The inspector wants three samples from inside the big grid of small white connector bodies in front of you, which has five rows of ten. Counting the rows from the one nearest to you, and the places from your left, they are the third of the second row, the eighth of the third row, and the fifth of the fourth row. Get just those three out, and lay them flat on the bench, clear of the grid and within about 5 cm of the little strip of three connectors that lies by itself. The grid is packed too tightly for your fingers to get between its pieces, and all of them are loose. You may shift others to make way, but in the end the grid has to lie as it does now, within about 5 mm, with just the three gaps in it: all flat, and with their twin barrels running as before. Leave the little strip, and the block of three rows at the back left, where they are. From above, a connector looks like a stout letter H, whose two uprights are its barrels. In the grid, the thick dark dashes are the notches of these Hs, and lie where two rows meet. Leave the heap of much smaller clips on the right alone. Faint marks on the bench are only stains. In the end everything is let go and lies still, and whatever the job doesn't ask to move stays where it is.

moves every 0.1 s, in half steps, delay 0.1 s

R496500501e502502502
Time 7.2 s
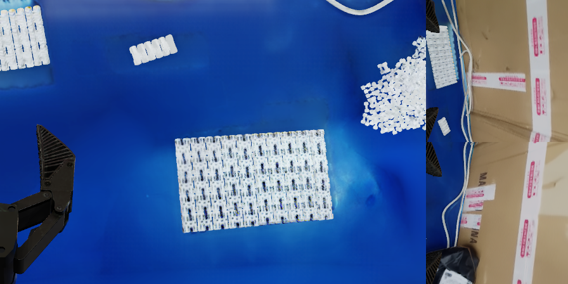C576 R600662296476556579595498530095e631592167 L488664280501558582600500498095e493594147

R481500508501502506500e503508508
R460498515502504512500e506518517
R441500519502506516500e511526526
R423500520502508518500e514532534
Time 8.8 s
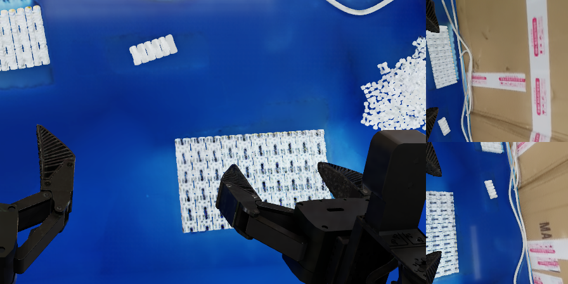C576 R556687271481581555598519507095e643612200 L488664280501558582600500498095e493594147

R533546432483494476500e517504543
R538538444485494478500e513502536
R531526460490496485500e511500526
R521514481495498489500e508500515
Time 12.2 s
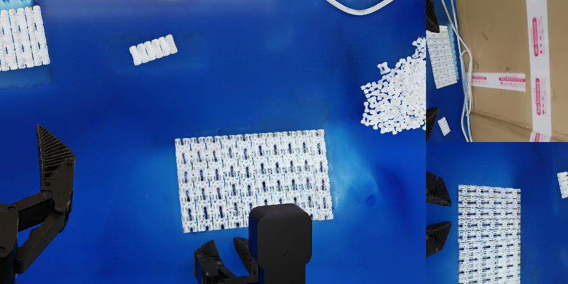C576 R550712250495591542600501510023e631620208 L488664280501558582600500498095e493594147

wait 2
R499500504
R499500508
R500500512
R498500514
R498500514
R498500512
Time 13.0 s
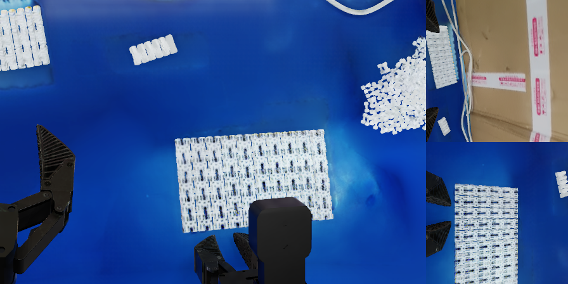C576 R550712252495591542600501510023e631620209 L488664280501558582600500498095e493594147

R498500512
R498500514
R498500514
R498500514
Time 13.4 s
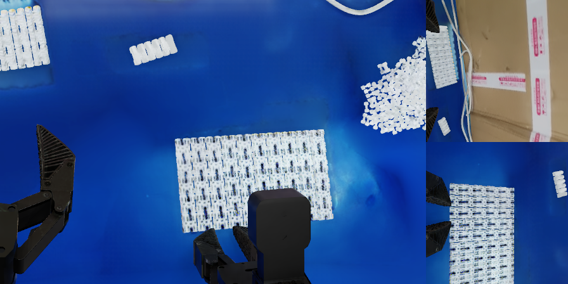C576 R550712254495591542600501510023e631621210 L488664280501558582600500498095e493594147

R496500512
R498500514
R498500514
R498500514
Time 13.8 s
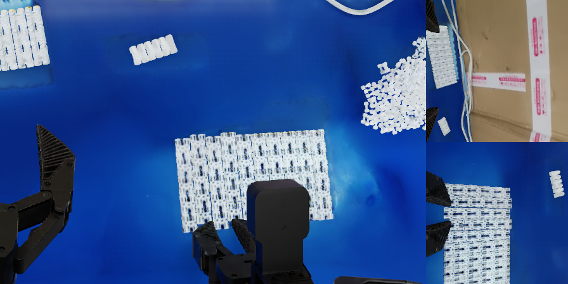C576 R550712256495591542600501510023e631621211 L488664280501558582600500498095e493594147

R498500512
R498500512
R498500514
R498500514
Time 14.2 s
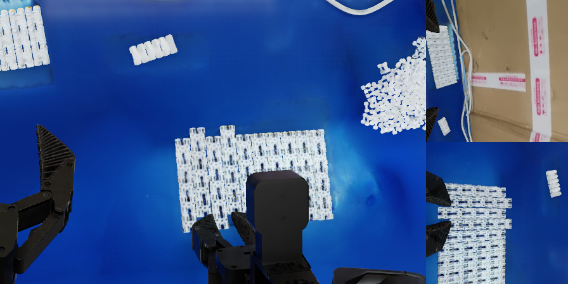C576 R550712258495591542600501510023e630621212 L488664280501558582600500498095e493594147

R498500514
R498500512
R498500512
R498500512
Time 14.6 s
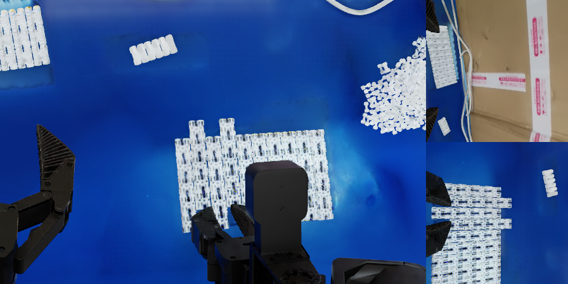C576 R550711260495591542600501510023e630622213 L488664280501558582600500498095e493594147

R498500514
R498500514
R498500514
R498500512
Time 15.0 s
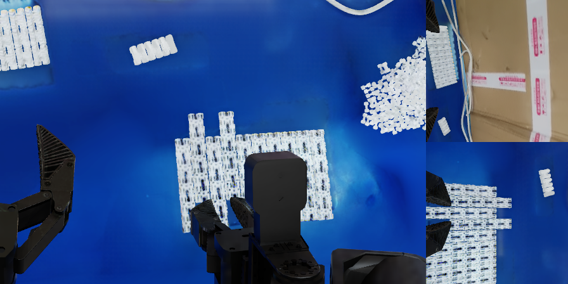C576 R550711262495591542600501510023e630622214 L488664280501558582600500498095e493594147

R499500504
R501500496
R501502496
hold
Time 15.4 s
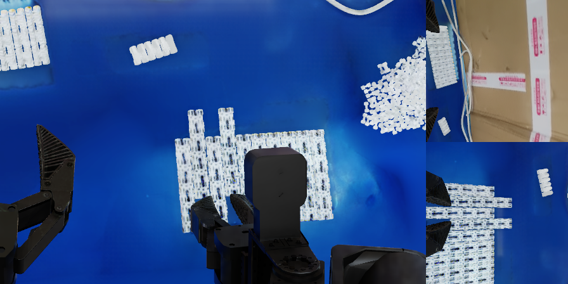C576 R550711262495591542600501510023e630622215 L488664280501558582600500498095e493594147

hold
hold
R500500500500500500487
R500500498500500500487
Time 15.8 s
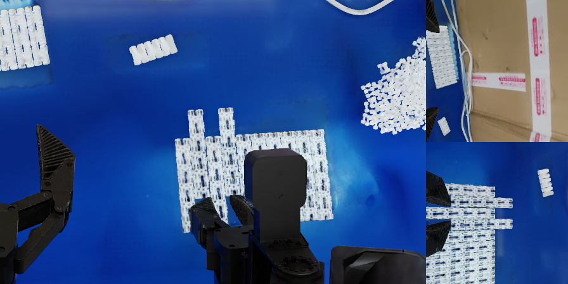C576 R549712262495591542600501510020e630622214 L488664280501558582600500498095e493594147

R500500498500500500490
R500500500500500500494
R500500500500500500494
R500500500500500500494
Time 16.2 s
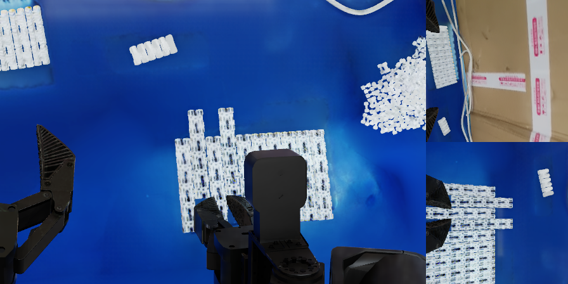C576 R549712262495591542600501510016e630622214 L488664280501558582600500498095e493594147

R502492500500500500504
R504484501
R504472501
R504462503
R502474502
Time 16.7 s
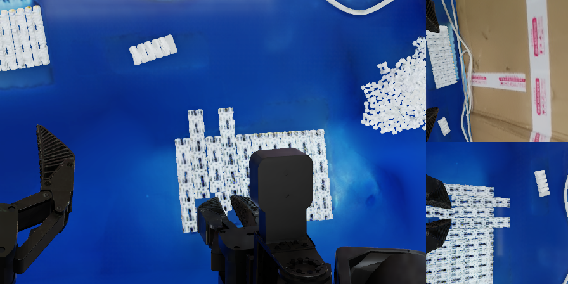C576 R550707262495591542600501510016e631621214 L488664280501558582600500498095e493594147

R500492502
hold
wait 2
R490500515
R480500530
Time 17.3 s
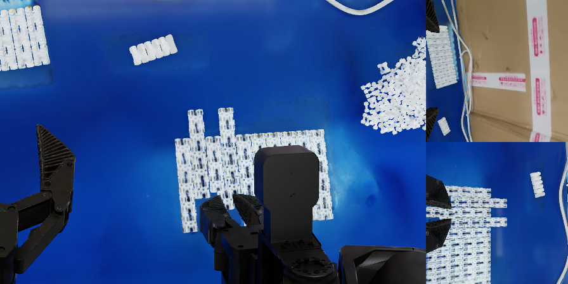C576 R550706262495591542599501510016e631621215 L488664280501558582600500498095e493594147

R456496557502494500500
R442496573502488500500
R436494586502484502500
R438494587502482502500
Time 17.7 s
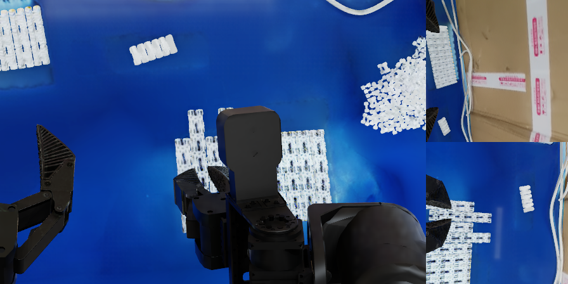C576 R541706272493591541599500517016e624624222 L488664280501558582600500498095e493594147

R443492581504484501500
R444492575504484501500
R449494568502484502500
R453492564502486502500e468490575
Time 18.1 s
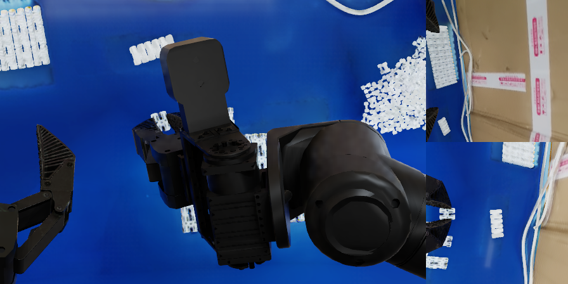C576 R530706285487591540596501529016e615625235 L488664280501558582600500498095e493594147

R463508554502490500500e470488563
R470522546504494501500
R485526524
R493522509
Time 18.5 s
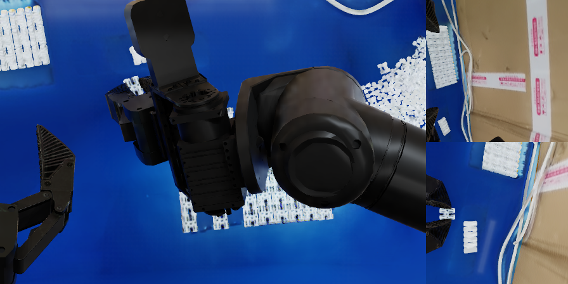C576 R524709294484591539594501535016e610623245 L488664280501558582600500498095e493594147

R502512502e500494518
R506502503e510494519
R509500507502498498514
R505500505500500498507
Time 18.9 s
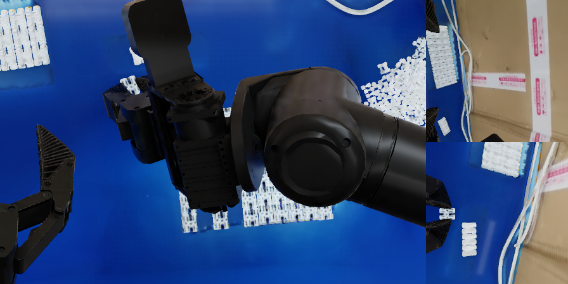C576 R524711295484590539594502535017e609622247 L488664280501558582600500498095e493594147

hold
hold
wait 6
R502492500
R502482500
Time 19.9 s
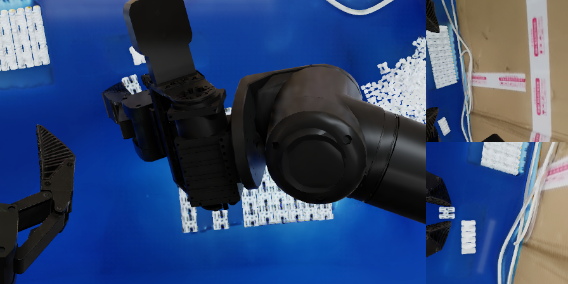C576 R524711295485591539594501535023e610622248 L488664280501558582600500498095e493594147

R502474500
R504472501
R502484500e511496511
Re507496511
